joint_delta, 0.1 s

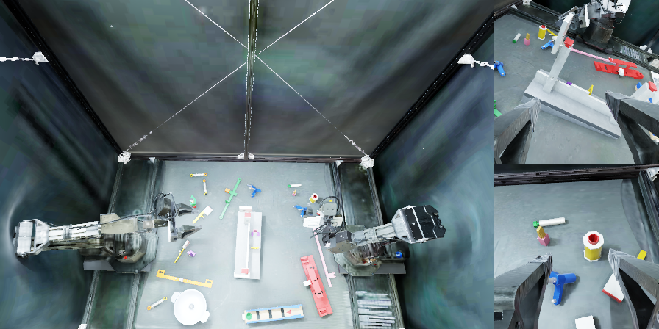R joints 6 -14 67 111 -70 -36, 167 -292 108, 88 5 -48, 3 -100 -5, 53. L joints 15 -49 69 27 -9 -45, 64 176 227, 18 -96 -23, -91 -25 33, 63. Camera -219 19 1244, 45 -2 -89, 1 -100 2

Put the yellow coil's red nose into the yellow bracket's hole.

R501548520478521556499
